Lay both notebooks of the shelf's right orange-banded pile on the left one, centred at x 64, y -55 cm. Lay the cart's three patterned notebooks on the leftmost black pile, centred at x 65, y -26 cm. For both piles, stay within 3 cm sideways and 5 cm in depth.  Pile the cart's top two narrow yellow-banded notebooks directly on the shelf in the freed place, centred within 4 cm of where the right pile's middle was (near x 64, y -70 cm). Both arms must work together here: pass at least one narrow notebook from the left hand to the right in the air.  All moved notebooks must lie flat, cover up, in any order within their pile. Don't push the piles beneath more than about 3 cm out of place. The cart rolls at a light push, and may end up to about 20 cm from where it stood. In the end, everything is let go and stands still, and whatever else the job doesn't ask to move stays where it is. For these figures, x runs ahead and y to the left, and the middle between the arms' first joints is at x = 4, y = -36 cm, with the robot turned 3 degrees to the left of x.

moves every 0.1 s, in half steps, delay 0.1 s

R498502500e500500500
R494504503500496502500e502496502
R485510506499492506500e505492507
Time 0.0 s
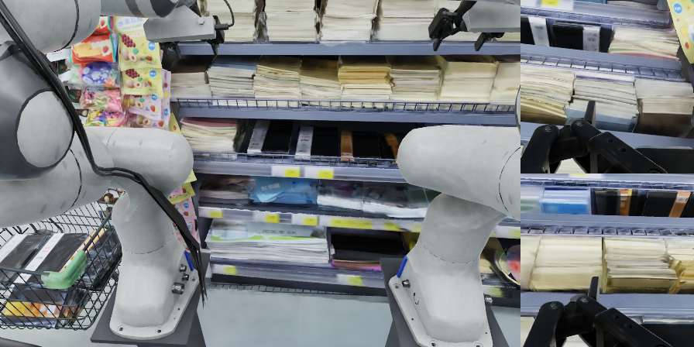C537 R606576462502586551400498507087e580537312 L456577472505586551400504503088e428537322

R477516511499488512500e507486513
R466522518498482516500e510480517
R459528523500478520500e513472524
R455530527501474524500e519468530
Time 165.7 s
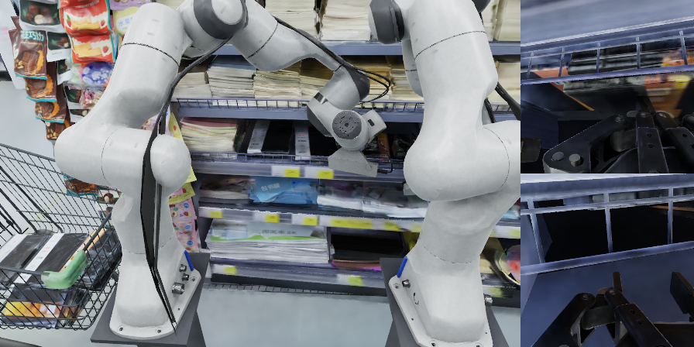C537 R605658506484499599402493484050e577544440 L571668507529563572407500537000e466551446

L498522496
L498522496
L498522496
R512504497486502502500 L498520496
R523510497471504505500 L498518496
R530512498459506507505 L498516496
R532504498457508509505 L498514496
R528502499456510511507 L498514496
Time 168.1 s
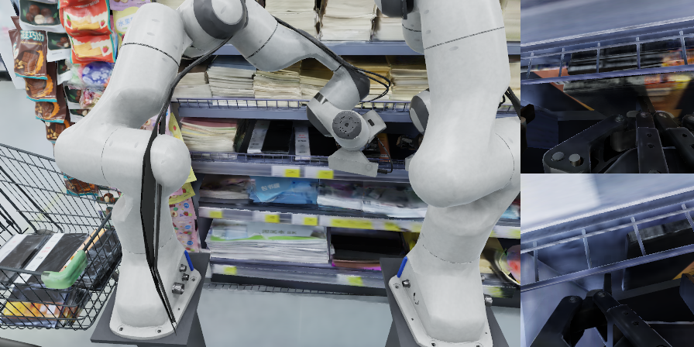C537 R615673508502563577405478521066e573529425 L571668507529563572407500537000e466551446

R495522505 L498514496
R496518504 L498514496
R494514503 L498514496
R494514503 L498514496
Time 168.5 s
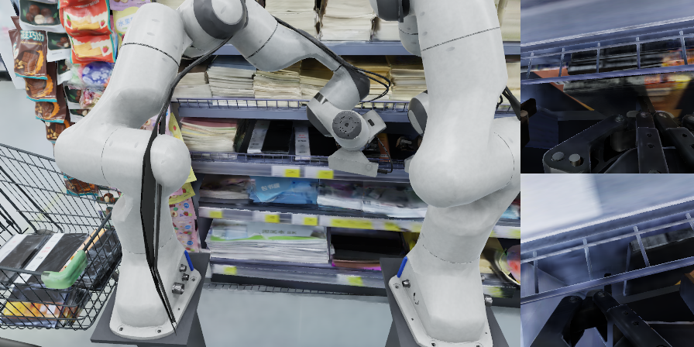C537 R615674508502564577405478521066e572531427 L571668507529563572407500537000e466551446

R494514503 L498514496
R494514503 L498514496
R496512502 L498514496
R496508502 L498514496
R496508500 L498514496
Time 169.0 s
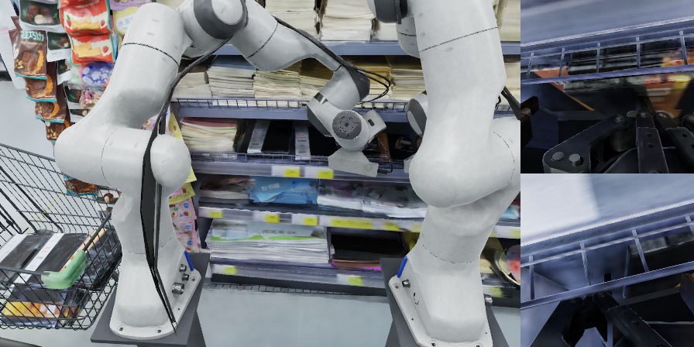C537 R615675508502564577405478521066e571531427 L571668507529563572407500537000e466551446

R496508498 L498514496
R496508498 L498514496
R496508498 L498514496
R496508498 L498514496
R496508498 L498514496
R496508498 L498514496
R496508498 L498514496
R496508498 L498514496
R496508498 L498510496
R496508498 L498504496
R496508498 L498498496
R496508498 L498492496
R496508498 L480492500
R496508498 L464492502
R496508498 L447492502
R496508498 L437492505
R496508498 L431492502
R496508498 L440492497
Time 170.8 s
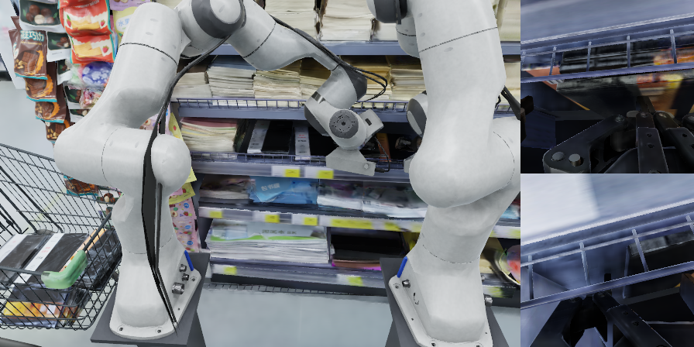C537 R615675509502564577405478521066e571531428 L569668509529563572407500537000e464551447

R496508498 L451492492
R496508498 L461498489
R496508498 L467502486
R496508498 L473508487
